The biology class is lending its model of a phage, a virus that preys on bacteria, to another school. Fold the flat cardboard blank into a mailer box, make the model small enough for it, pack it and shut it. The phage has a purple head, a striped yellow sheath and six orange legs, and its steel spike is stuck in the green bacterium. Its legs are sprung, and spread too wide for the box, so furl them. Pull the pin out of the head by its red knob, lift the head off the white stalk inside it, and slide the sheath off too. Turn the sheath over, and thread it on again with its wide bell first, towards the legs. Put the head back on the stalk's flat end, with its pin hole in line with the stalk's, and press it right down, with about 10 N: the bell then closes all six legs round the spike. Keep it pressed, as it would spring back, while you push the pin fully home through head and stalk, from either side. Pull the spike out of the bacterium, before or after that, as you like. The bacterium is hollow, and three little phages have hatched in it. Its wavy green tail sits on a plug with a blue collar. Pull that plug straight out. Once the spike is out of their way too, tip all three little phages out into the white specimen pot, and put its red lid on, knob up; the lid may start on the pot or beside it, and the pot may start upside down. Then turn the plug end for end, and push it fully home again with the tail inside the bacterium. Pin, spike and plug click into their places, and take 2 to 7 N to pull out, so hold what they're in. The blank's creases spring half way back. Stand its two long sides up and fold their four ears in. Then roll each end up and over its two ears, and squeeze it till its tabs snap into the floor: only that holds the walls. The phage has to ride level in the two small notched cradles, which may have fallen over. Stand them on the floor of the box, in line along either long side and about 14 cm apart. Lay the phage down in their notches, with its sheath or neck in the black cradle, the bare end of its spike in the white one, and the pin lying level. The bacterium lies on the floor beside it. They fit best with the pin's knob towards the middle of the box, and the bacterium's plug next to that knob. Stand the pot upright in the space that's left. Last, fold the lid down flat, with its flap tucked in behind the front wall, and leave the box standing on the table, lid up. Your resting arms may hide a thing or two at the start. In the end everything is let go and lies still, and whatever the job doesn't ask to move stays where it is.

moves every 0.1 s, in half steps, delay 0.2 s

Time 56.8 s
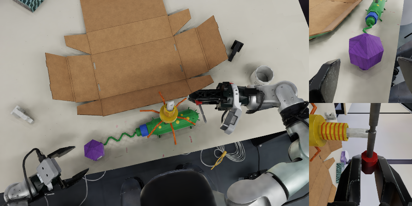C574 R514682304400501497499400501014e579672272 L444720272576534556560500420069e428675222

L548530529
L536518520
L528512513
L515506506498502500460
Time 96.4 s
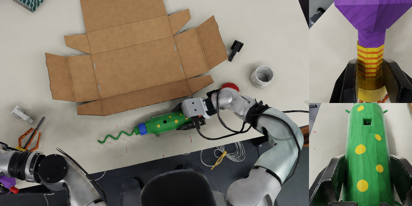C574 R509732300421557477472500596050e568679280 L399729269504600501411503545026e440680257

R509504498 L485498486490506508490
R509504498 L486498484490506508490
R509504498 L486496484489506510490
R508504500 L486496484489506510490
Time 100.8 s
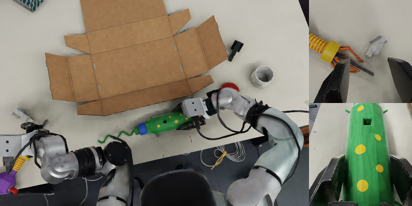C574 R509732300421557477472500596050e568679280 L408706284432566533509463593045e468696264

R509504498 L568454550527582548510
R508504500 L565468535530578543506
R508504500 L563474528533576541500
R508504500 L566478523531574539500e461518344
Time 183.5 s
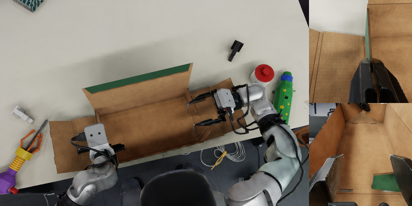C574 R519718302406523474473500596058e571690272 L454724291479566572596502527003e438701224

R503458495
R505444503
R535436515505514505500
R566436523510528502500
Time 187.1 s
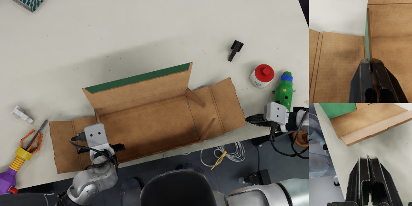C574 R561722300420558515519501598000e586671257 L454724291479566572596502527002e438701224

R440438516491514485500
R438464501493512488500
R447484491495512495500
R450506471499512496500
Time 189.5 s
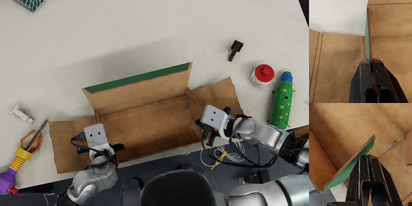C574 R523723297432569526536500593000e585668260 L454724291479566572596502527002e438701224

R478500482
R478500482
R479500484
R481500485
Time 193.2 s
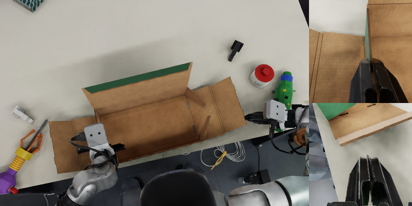C574 R559725301418555513517502599000e585677259 L454724291479566572596501527002e438701224

R504508501
R506504501
R506504501
R508504502
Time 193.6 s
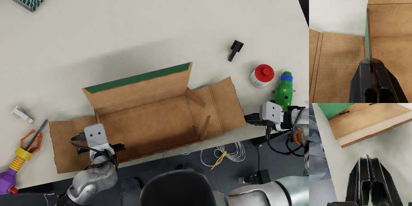C574 R558727301418555513517502599000e585677259 L454724291479566572596501527002e438701224

R508504502
R506504501
R506502501
R504502501
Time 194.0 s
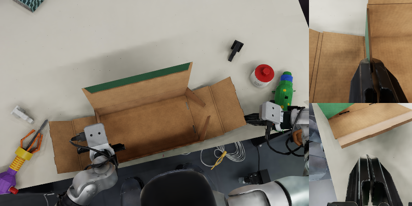C574 R558727301418556513517502599000e585677259 L454724291479566572596501527002e438701224

hold
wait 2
R479500495501500502500
R455502489
R437500482511494513500
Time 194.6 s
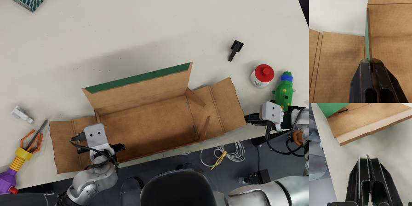C574 R558728301419556514518502598000e585677258 L454724291479566572596502527002e438701224

R433500481521490524500
R434496483529490530500
R434490483531490531500
R441486487536486520500
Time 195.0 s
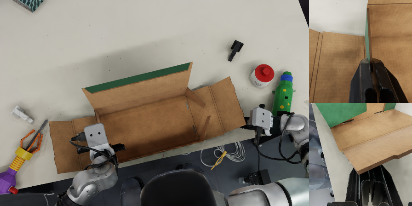C574 R549729298414549516516496599000e586678257 L454724291479566572596502527002e438701224

R449486491539484510500
R460490494542482498500
R466490497545480495500
R469488500547480493500
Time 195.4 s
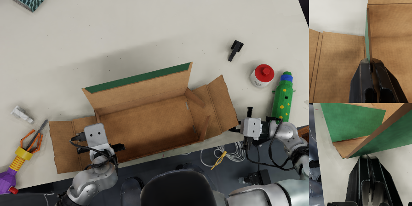C574 R541728297410538519511478597000e585682256 L454724291479566572596502527002e438701224

R472486503547480493500
R476486504548480491500
R476484504548480491500
R475484508547480493500
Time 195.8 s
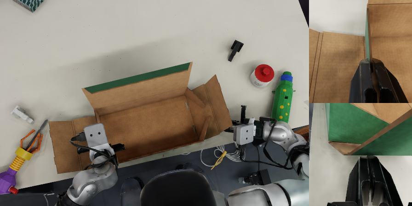C574 R537727298410539520499453588000e584684256 L454724291479566572596502527002e438701224

R473484510547480495500e493522496
R474486512545480493500e493524496
R478484515547482493500
R478484515548482491500
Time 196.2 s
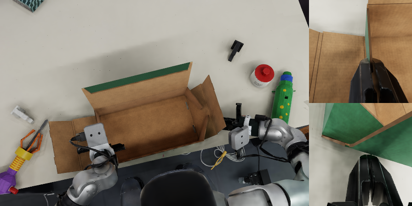C574 R534726299411540521486432572000e584685256 L454724291479566572596501527002e438701224

R476484513547480493500
R476482514549480494500
R474482514549480494500
R476484514550480492500
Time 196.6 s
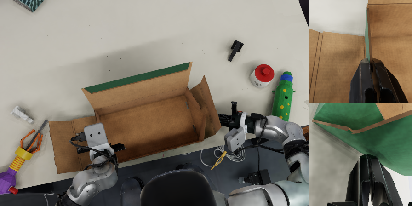C574 R532726302412541523475417550000e582689256 L454724291479566572596501527002e438701224

R476484514548480491500
R483484510532486496500
R483486510530486497500
R481486510532486498500
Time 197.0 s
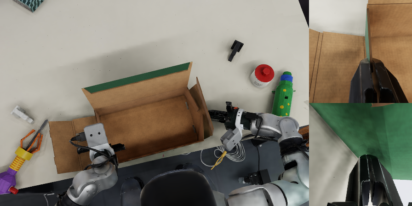C574 R530725305412541525465410525000e580692256 L454724291479566572596502527002e438701224

R479486509531486500500
R481486510532486498500
R479486511536484497500
R481486512532486498500
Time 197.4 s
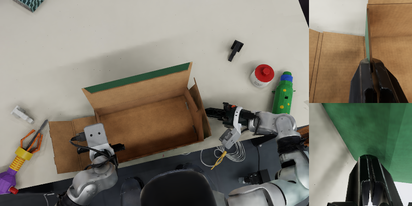C574 R528724307412541525460409508000e579693257 L454724291479566572596502527002e438701224

R484488506520490501500
R487486503510494502500
R485486500505496505500
R486486498505498505500
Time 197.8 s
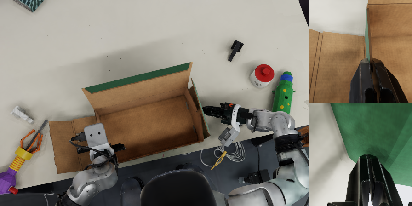C574 R527724308412540526457410493000e579694258 L454724291479566572596502527002e438701224

R488486499505498505500
R488486499505498505500
R490488499503498505500
R492490500
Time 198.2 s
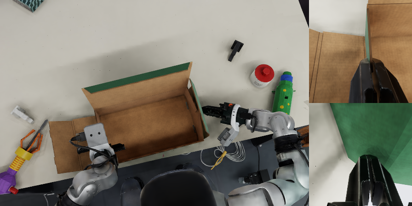C574 R527724308412540526457410491000e578694258 L454724291479566572596501527002e438701224

R494492500
R496494501
R498498500
hold
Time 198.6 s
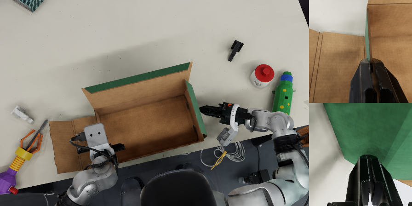C574 R526723308411538526458410490000e578694258 L454724291479566572596501527002e438701224

hold
hold
hold
R494484499501498490540
R484468496503498478540
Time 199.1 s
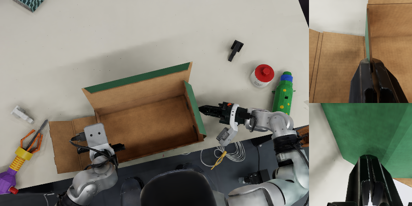C574 R525722308411538526458410490000e578694258 L454724291479566572596501527002e438701224

R475462492505494466540
R466464487505490462532
R472490487504488453518
R480508489502490453507
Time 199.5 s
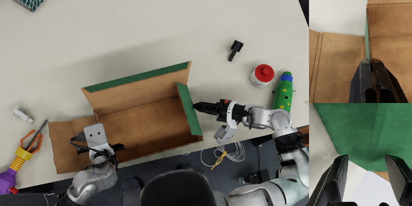C574 R523717308417550526446417487049e579691259 L454724291478566572596502527003e438701224

R490520491500492452500
R496524493498494450500
R501526494499494448500
R505528495499496448500
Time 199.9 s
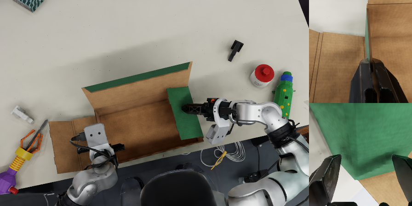C574 R518716307431569522427434480062e578687266 L454724291479566572596502527002e438701224

R510534494497496448489
R512542493495498445489
R515548491495498445492
R515548491495498445500
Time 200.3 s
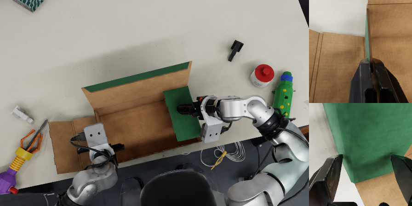C574 R516717307452585522413457476056e574684273 L454724291478566572596502527002e438701224

R518548494493498447489
R517546498491500448490
R518542501485502461482
R516536500484502473487e473478524
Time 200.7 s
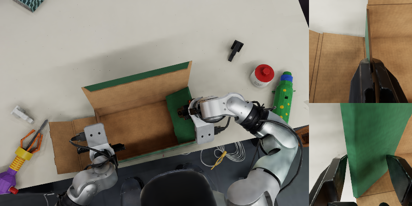C574 R517724306480596519405485473045e567683279 L454724291479566572596501527002e438701224

R515532500484500483492e483472518
R511528499485500488500
R513526499486502490500
R516516502494500492470
